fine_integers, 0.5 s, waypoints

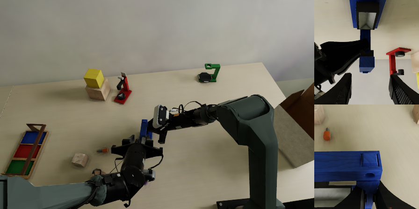R 355 -22 54, 16 85 -50, 98 -18 0, 12. L 270 2 131, 78 -11 -62, 14 99 0, 46. Camera 4 -34 723, 57 -5 -82, -9 -100 0
35543,-2232,5433,-17476,-14555,-10157,1228,27015,153,13059,1613,22295,-728,4562

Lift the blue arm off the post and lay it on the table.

35543,-2232,5433,-17330,-14651,-10189,0,28970,-429,11859,1668,22279,-738,4624
